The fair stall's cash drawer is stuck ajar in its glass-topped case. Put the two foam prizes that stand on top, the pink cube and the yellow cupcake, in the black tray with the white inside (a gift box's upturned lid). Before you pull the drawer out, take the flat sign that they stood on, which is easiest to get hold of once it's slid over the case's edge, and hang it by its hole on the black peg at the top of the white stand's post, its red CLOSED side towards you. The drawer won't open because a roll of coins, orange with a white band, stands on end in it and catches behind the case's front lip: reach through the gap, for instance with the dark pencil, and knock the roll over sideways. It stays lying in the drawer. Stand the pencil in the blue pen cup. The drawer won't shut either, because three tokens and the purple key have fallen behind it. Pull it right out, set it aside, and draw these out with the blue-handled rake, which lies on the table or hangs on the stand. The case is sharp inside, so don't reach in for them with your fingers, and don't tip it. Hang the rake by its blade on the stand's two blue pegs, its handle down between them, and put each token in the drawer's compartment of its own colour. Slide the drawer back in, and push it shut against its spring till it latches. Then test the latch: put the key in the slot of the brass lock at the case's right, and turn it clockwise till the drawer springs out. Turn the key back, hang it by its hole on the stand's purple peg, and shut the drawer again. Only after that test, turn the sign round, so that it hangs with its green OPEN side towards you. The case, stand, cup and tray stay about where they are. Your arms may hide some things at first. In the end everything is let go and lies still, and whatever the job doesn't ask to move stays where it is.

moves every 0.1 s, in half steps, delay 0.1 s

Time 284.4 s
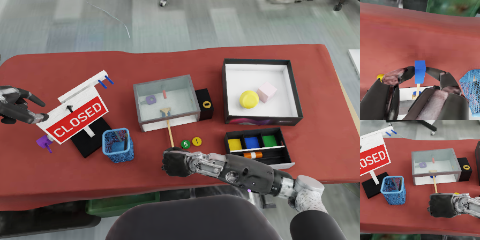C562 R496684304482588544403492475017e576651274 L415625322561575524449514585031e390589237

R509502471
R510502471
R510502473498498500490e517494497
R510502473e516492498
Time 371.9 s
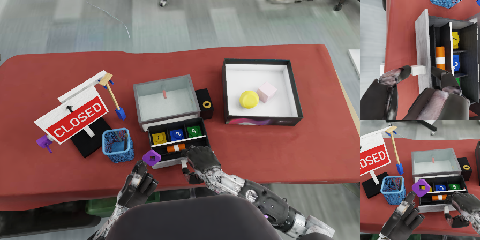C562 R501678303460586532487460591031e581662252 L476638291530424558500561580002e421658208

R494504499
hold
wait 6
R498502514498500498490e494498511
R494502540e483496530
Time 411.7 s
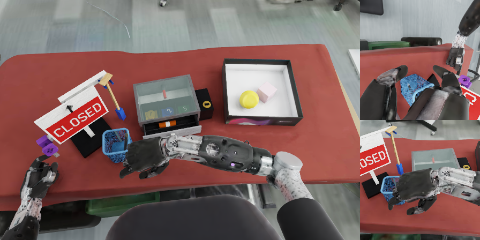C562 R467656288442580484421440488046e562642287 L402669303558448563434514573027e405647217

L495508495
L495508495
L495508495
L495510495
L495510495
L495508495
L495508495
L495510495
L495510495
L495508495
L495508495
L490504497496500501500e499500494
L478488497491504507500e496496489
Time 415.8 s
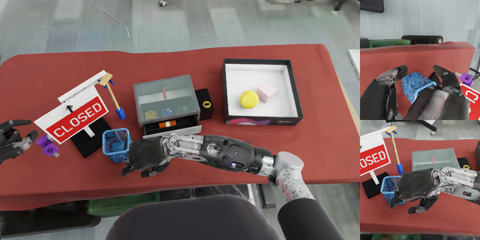C562 R469659291444582489419443488046e564641287 L406631312576501565435508576027e402644217

R617616607541524460500e564486490
R623602594536520461500e561486487
R590564558522512473500e540490490
R539526522508504489500e517496497
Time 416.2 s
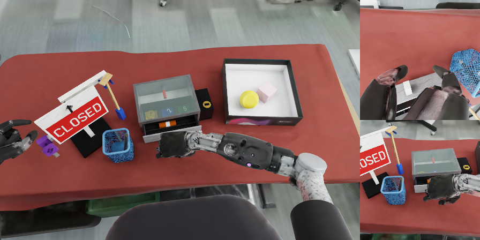C562 R491679311468593519405469489046e575639285 L406631312576501565435508576027e402644217

R506506503
hold
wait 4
R500502500502498498500e498500500
R499504506509496497500e498504500
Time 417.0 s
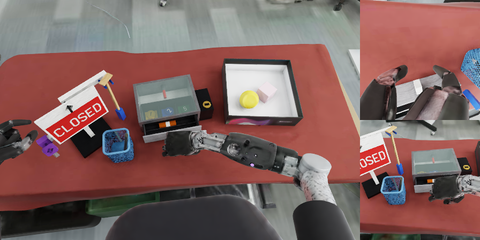C562 R494681313471593522404473489046e576638284 L406631312576501565435508576028e402644217

R498506512517492497500e494508497
R498508516523490495500e495512495
R497508518528490492500e493516493
R499508520532488491500e491518491
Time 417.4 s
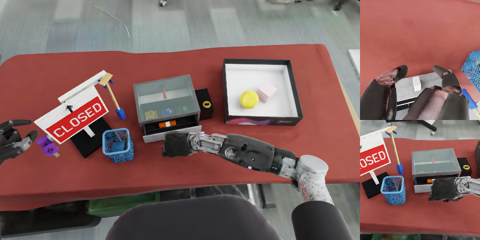C562 R494683316473590533405479479046e575640284 L406631312576501565435508576028e402644217

R499506520532488491500e491518491
R499504520530488490500e491516493
R497502520528490490500e491514493
R500502516524492491500e493514493
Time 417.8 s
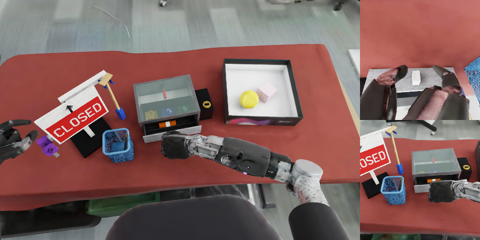C562 R494684320475582552406492467046e573643282 L406631312576501565435508576028e402644217

R500502512517494495500e495510493
R501502508510498498500e497506495
Re498502498
hold
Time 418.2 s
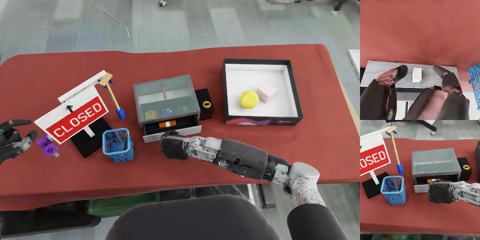C562 R494684322476577560407500463046e572645281 L406631312576501565435508576028e402644217

hold
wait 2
R497500510e493498503
R491502531e482492513
R488500555e468484523
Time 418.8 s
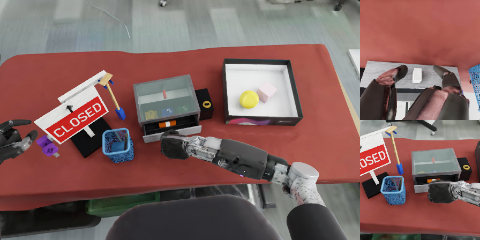C562 R493685324476577560407500463046e571645282 L406631312576501565435508576028e402644217

R488498567e462480526
R489496561e464482523
R493494543e475486516
R497494520e489492506
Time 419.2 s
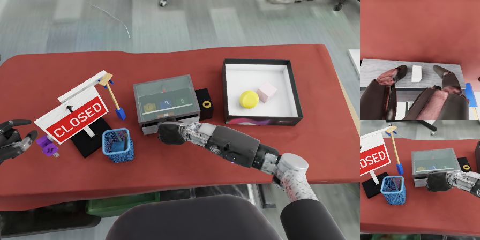C562 R491685335476577559407499463046e565642286 L406631312576501565435508576028e402644217

R499496506
R499496504
R499496504
R499496504
R501496504
R502496502
R500496502
R499496504
R499496504
R500498502
R500498502
R500496502
R500496502
R503490490e509500497
R507476469e526504492
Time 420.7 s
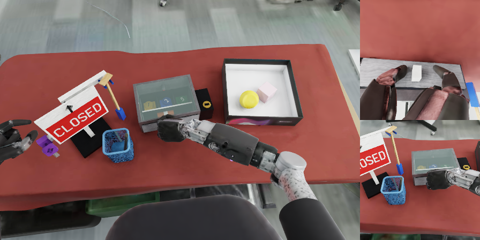C562 R490684336476577560407500463047e564641287 L406631312576501565435508576028e402644217

R508476459e528506488
R504490474e515504492
R501500492
R501504496
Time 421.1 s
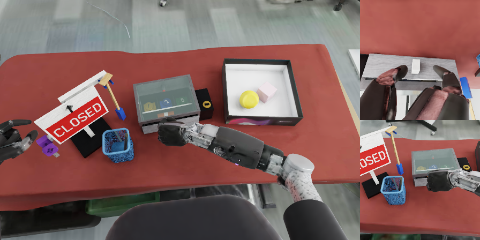C562 R491680332476576561407500463047e568642285 L406631312576501565435508576028e402644217

R501504496
R501504496
R501504496
R501504496
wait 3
L513500510e505506509
L534500529e512512526
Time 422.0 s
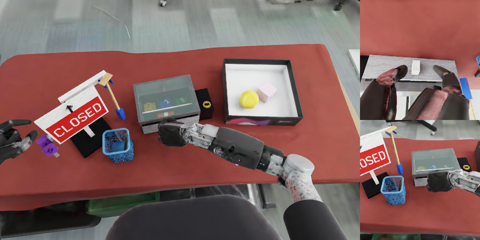C562 R492680331476576560407500463047e568642285 L406631313576501565435508575028e403644217

L542498533e514512530
L524496518e507506517
L508498503
hold
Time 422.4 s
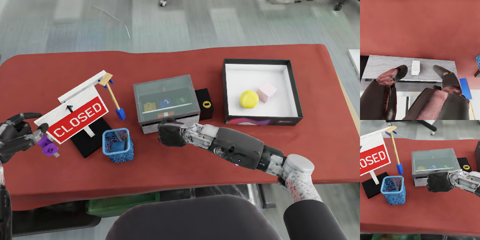C562 R492680331476576560407500463047e568642285 L411631317576501565435508576028e404646221

hold
hold
R500500500500500500486 L502502500500500500469
R500500500500500500486 L500502500500500500469
R500500500500500500495 L500502500500500500495
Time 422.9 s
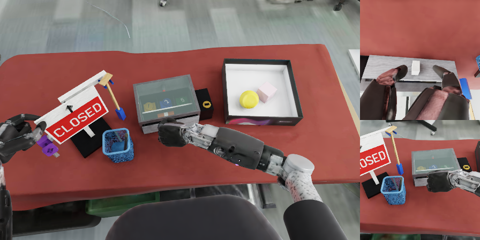C562 R492680331476576560407500463043e568642285 L411630317576500565435508576007e404646221

hold
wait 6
L505494495
L508488489
L512486488
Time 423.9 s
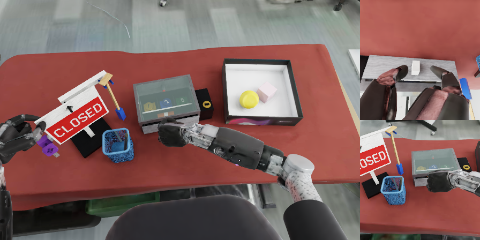C562 R492680331476576560407500463039e568642285 L412630317576501565435508576005e404646221

L510488487
L508492489
L508492489
L508492489
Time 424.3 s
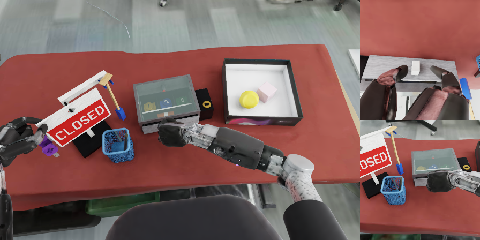C562 R492680331476576560407500463039e568642285 L414629314576501565435508576005e405647219

L505492491
L505492493
L505492493
L505494493e492492489
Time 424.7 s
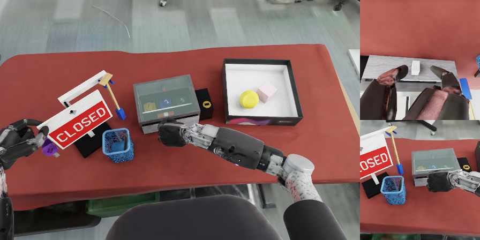C562 R492680331476576560407500463039e568642285 L416629313576501565435508576005e405647217

L505494493e490490488
L505494493
L505494495
L505494495
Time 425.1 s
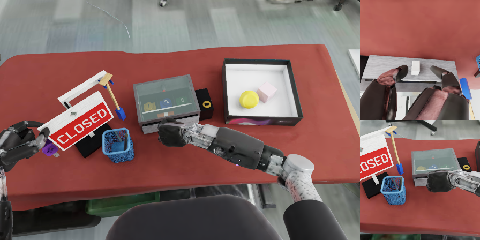C562 R492680331476576560407500463039e568642285 L417628311576501565435508575005e404646215

L503494496
L503494496
L503494494
L505494495
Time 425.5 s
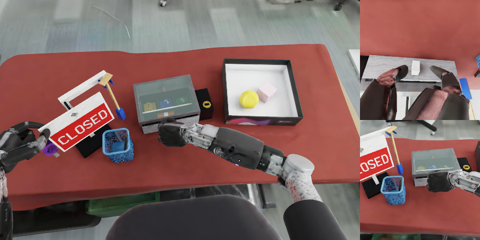C562 R492680331476576560407500463039e568642285 L417628310576501565435508576005e404646215

L505492495e491490491
L505492495e489488490
L505494495
L505494495
